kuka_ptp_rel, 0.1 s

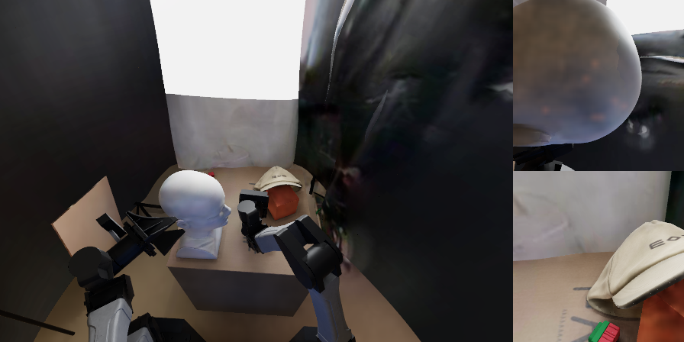R joints 38 122 61 45 40 12, 476 -10 47, 98 -5 -21, -6 -100 -3, 58. L joints 33 40 17 37 70 -100, 223 186 265, 79 -61 9, -10 1 99, 73. Camera -63 -22 785, 70 1 -71, 4 -100 3

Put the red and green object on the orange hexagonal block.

R: PTP_REL {A1 -0.55, A2 1.59, A3 1.90, A4 -0.72, A5 0.10, A6 -0.08}
R: GRIP(57.4)
L: GRIP(72.6)
